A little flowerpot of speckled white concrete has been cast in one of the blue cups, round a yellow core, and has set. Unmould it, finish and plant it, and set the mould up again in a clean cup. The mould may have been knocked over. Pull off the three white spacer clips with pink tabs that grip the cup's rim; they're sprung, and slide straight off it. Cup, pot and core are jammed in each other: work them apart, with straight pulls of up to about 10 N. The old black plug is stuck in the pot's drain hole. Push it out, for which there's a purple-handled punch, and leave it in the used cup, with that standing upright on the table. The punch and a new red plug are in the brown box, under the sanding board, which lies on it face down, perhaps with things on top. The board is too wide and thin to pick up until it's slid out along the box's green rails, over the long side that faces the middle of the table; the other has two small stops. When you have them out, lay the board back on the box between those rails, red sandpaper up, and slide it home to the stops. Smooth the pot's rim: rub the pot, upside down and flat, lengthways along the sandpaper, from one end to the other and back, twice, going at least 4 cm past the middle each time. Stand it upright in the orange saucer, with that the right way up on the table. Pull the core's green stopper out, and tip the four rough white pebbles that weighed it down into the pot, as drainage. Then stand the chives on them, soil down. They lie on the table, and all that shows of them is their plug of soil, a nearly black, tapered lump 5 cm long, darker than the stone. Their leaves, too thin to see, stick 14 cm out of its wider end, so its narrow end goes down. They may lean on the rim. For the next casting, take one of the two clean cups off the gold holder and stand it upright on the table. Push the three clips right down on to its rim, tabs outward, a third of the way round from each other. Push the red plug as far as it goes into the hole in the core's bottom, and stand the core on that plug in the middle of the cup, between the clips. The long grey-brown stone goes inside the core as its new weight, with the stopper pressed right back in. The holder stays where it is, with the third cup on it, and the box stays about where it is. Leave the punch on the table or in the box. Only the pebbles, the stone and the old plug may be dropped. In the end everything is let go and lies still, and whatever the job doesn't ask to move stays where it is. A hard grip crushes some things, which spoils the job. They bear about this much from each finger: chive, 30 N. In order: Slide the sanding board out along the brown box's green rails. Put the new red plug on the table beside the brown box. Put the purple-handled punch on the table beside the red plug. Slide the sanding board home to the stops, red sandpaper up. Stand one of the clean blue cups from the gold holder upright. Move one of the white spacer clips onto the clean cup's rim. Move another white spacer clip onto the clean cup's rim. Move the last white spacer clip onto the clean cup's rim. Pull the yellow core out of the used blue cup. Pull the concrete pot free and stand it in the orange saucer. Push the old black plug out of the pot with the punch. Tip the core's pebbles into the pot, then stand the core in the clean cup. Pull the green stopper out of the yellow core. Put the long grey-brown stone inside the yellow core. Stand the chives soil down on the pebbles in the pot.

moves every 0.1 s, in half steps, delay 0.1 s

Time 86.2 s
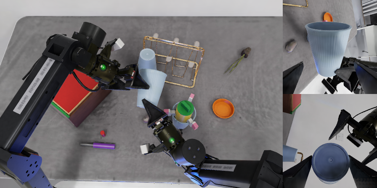C563 R496657323447483583487405472062 L492648328573567490560429464090

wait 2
L512510502500504500500
L525520504500508502500
L521518505498506502500
L520520501
